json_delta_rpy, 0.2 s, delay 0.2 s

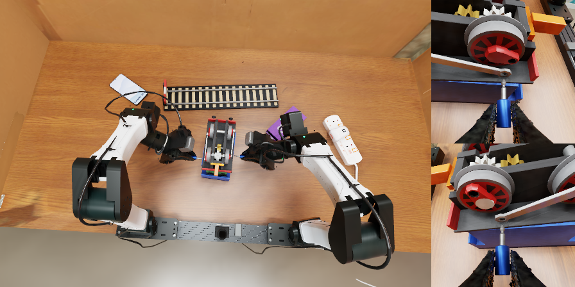R 241 -64 127, -4 79 -61, 98 -9 -17, 11. L 232 116 126, -19 -78 -60, -98 9 18, 11. Camera 28 31 901, 31 1 -95, 5 -100 1

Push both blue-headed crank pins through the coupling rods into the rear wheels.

{"right": {"position": {"x": 0.7, "y": 1.3, "z": -0.1}, "grip": 0.00}, "left": {"position": {"x": -0.6, "y": -1.9, "z": 1.7}, "grip": 0.00}}
